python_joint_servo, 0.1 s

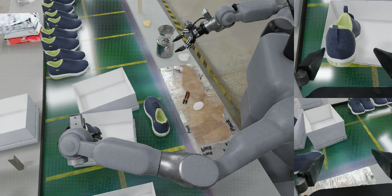R joints -144 25 107 135 87 -33 8, 422 -340 260, 77 20 -60, 26 -97 0, 88. L joints -19 -55 35 -40 -18 20 74, 720 269 202, 30 -50 -81, -90 -43 -7, 88. Camera 367 700 1039, 13 -63 -76, -98 -20 0
right.servo_j([-2.512, 0.443, 1.871, 2.354, 1.525, -0.570, 0.146])
right.gripper.move(0.088)
left.servo_j([-0.336, -0.958, 0.618, -0.700, -0.316, 0.345, 1.286])
left.gripper.move(0.088)

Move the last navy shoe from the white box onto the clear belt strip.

left.servo_j([-0.369, -1.014, 0.639, -0.579, -0.295, 0.315, 1.303])
